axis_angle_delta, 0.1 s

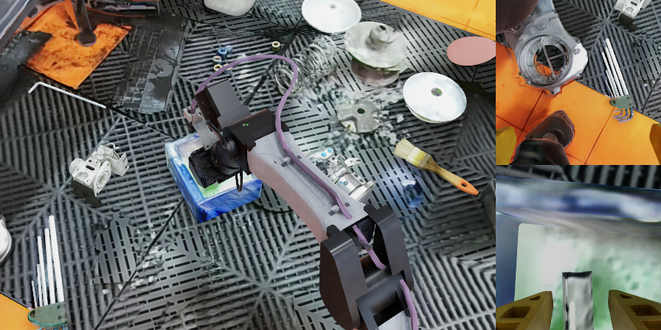R 521 -12 42, 37 24 -90, 52 -85 -1, 38. L 269 354 309, 46 -1 -89, -1 -100 1, 94. Camera 5 -12 854, 54 -7 -84, -4 -100 5

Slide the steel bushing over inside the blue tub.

right position: -0.3 0.2 -1.3; rotation: -0.80 0.60 -0.05 1.3; gripper: 3.6
